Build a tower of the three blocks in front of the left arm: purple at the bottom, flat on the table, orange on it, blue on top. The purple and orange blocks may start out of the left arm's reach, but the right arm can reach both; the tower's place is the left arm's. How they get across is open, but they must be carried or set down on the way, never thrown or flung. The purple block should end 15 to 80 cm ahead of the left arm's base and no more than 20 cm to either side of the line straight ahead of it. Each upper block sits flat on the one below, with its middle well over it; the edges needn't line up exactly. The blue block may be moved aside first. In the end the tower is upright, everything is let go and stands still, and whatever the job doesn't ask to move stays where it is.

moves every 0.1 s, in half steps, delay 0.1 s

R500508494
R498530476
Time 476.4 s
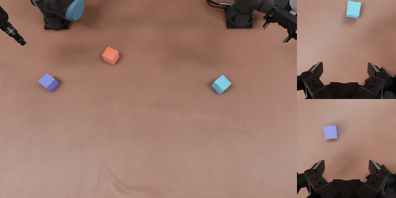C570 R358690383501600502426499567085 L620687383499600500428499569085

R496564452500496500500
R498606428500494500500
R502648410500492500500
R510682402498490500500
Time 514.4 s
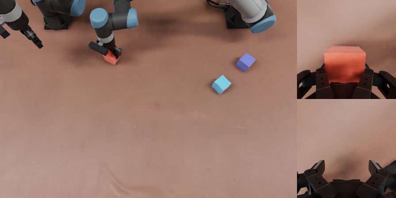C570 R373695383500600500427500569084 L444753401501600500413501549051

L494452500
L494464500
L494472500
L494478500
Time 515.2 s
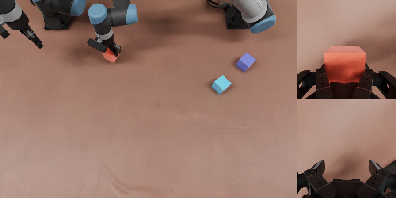C570 R373695383500600500427500569084 L444748401501600500413501549051

L496494500
hold
hold
hold
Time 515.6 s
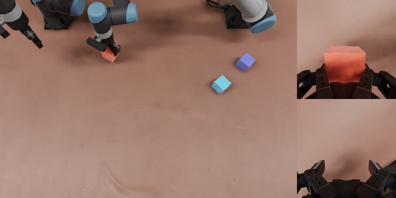C570 R373695383500600500427500569084 L443746401500600500413500549051

L502504500
L502504500
L502504500
L502504500
L502504500
L502504500
L502504500
L502504500
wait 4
L510496492
L538482466500502500490
L584462426500504500490
L644436384500508500490
L709414347500510502490
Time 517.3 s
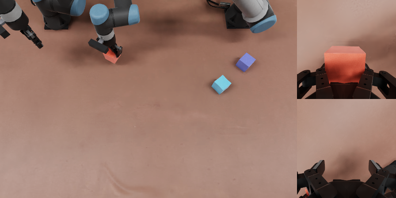C570 R373695383500600500427500569084 L448745397501600500413501550051

L682424371500510502490
L736416359500510502490
L680436399500508502490
L744428389500510502490
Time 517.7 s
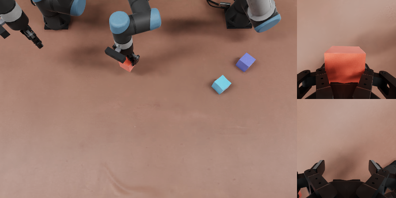C570 R373695383500600500427500569084 L471737381501600500415500553051

L690444419500508502490
L762438413500512502490
L706452437500510502490
L780450441500512500490
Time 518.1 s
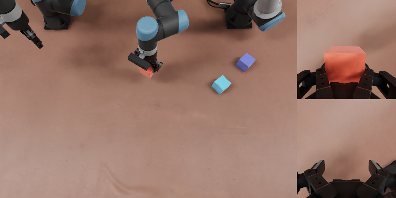C570 R373695383500600500427500569084 L497730369500600500418500557051

L720462459500510500490
L790464473500512500490
L724474485500510502490
L786480505500512502490
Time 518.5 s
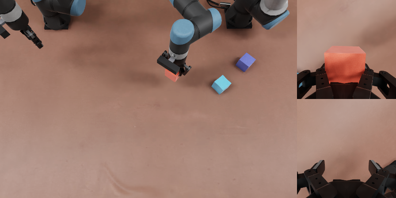C570 R373695383500600500427500569084 L527725363501600500420500560051

L720486509500510502490
L774496535500512502490
L708500533498510500490
L752512561498512500490
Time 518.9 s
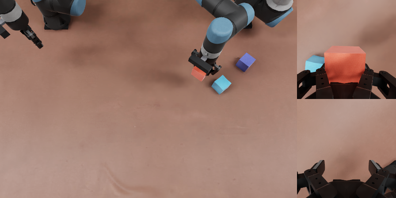C570 R373695383500600500427500569084 L558724364500600501423500564051

L776526589498514500490
L724524577500510500490
L730538599500512502490
L716546611500512502490
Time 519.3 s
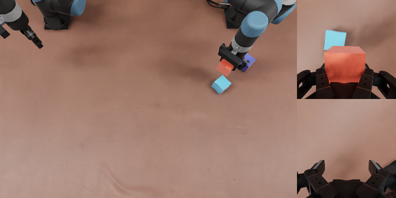C570 R373695383500600500427500569084 L588726372501600500427500568051

L702554619500512502490
L676554613498510502490
L630544592498508500490
L584530562
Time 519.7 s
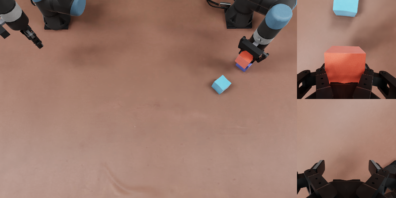C570 R373695383500600500427500569084 L612732385500600501430500571051

L546516536
L524508518
L510502508
L504500504
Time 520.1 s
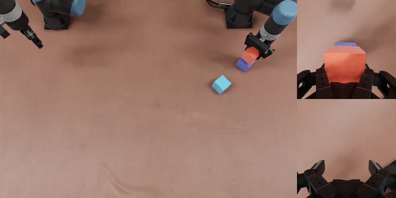C570 R373695383500600500427500569084 L620735391501600500431500572051

hold
hold
hold
hold
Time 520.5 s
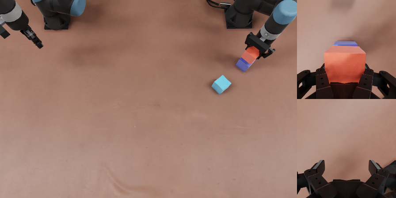C570 R373695383500600500427500569084 L620736391500600500431500573051

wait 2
L500512498
L500524498502500502490
L500530498
L500534500
L500530500
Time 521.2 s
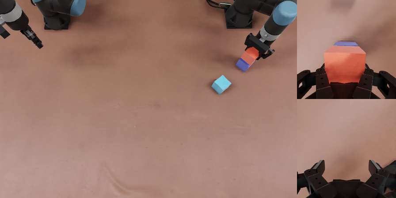C570 R373695383500600500427500569084 L620737391500600500431500572051

L500524500
L500516500
L500512502
L500508502500500500534
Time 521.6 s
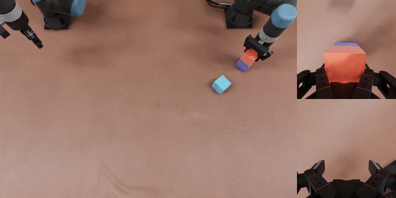C570 R373695383500600500427500569084 L620740391500600500431500572051

L500504502500500500534
L500496502500500500534
L500486500500500500534
L500452500500500500533
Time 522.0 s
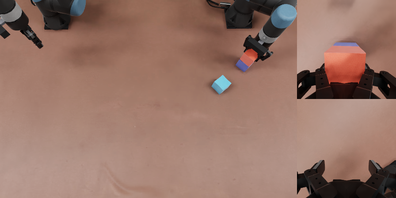C570 R373695383500600500427500569084 L621741391500600500431500572060

L500418500500500500518
L498388498
L498368498
L498386498
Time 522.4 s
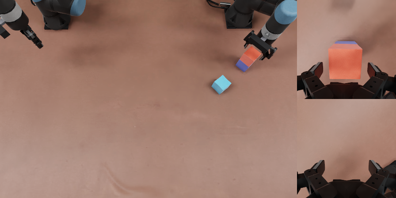C570 R373695383500600500427500569084 L621733391500600500431499572085

L498408500
L500440500
L500464500
L498478498
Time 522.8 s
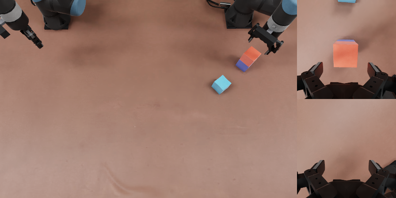C570 R373695383500600500427500569084 L621722391500600500431499572085

L498488498
L498492498
L498494498
L498496498
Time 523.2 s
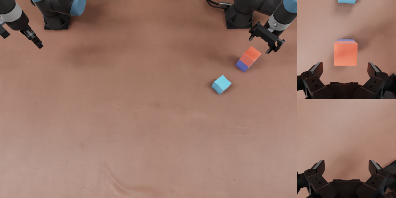C570 R373695383500600500427500569084 L621720391500600500431500572085

hold
hold
hold
hold
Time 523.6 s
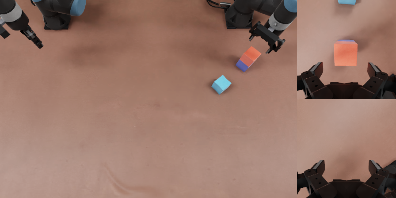C570 R373695383500600500427500569084 L620720391499600500431500572085

hold
L494504492
L474512468
L446524436500504500500
L410542400500506500500
L378564372500510500500
L354588357500510500500
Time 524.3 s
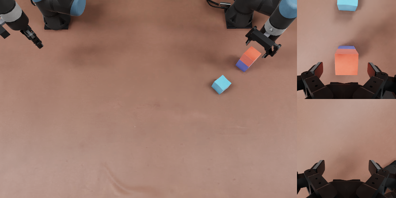C570 R373695383500600500427500569084 L615722385500600500432500573085

L339610355500512500500
L340622365500512500500
L356622386500510498500
L388602416500508498500
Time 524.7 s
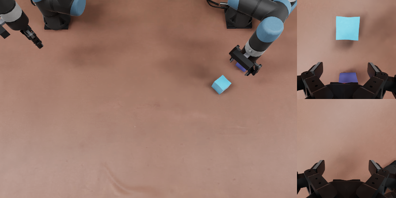C570 R373695383500600500427500569084 L597733368500600500435500576085

L426572446
L456544470
L478524486
L490512492
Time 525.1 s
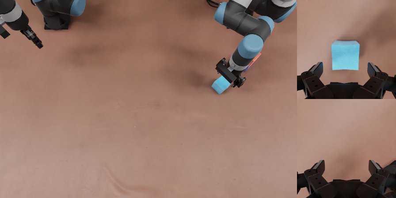C570 R373695383500600500427500569084 L586743360500600500438500578085

L496506496
hold
hold
hold
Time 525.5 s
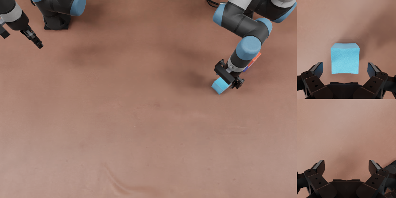C570 R373695383500600500427500569084 L585744359501600500438500578085

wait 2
L502510498
L506522496
L506532496
L506542498
L506546502
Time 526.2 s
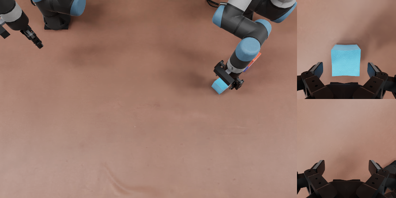C570 R373695383500600500427500569084 L585746358500600500438500578085

L506550504
L506550504
L506552504
L506542504
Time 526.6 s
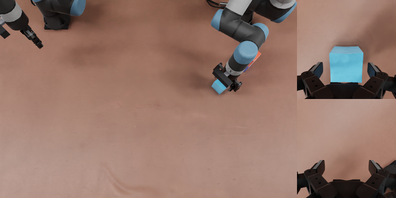C570 R373695383500600500427500569084 L585751358500600500438500578085

L506534504
L506522504500500500460
L506516504500500500460
L506510504500500500460
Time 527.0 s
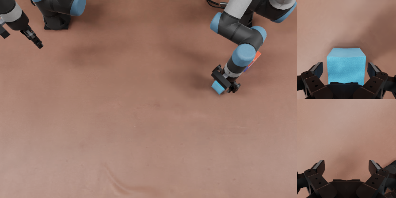C570 R373695383500600500427500569084 L585755358500600500438500578085

L508506504
L508504506502500500460
L508502506502500500460
L506488506502500500460
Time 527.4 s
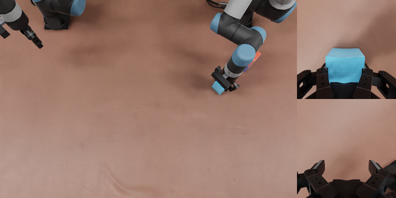C570 R373695383500600500427500569084 L585756358500600499438500578050

L506472504502500500460
L504442504500500500460
L502414502
L500392500
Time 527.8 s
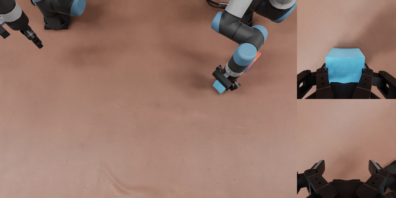C570 R373695383500600500427500569084 L586753359500600500438500578050

L498378498
L498372498
L498368498
L498390498
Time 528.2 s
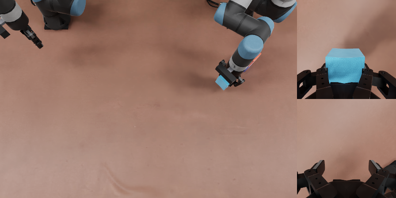C570 R373695383500600500427500569084 L586740359500600500438500578050

L498412498
L498442498
L498462498
L498478498
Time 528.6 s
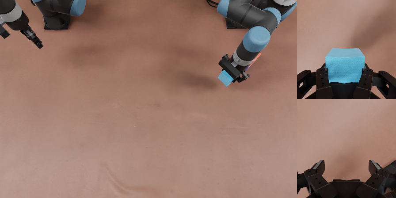C570 R373695383500600500427500569084 L586730359500600500438500578050

L498486498
L498490498
L498492498
L498492498
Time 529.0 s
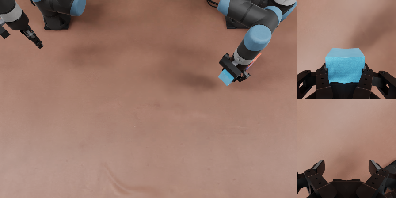C570 R373695383500600500427500569084 L586729359500600500438500578050

L498494498
hold
hold
hold
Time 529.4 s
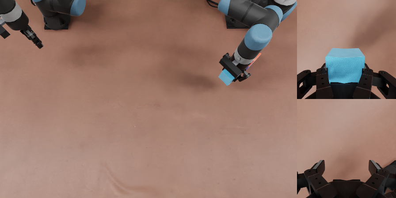C570 R373695383500600500427500569084 L586728358500600500438500578050

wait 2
L518494514
L560476548500496500490
L616460596502494500490
L667452645502490500490
L695458681502488498490
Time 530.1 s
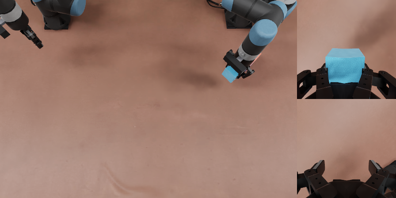C570 R373695383500600500427500569084 L592724363500600499437500578050

L659472651502490498490
L645488648502490498490
L612502620502492500490
L578506586
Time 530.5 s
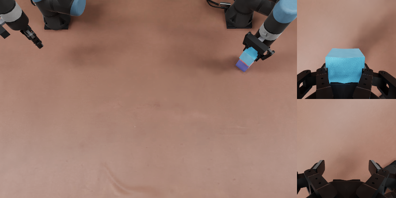C570 R373695383500600500427500569084 L612719381500600500434500575050

L550508556
L528508532
L514508518
L508506510
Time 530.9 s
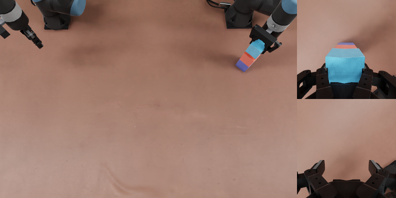C570 R373695383500600500427500569084 L619720389500600500432500574050

L504506506
L502504504
hold
hold
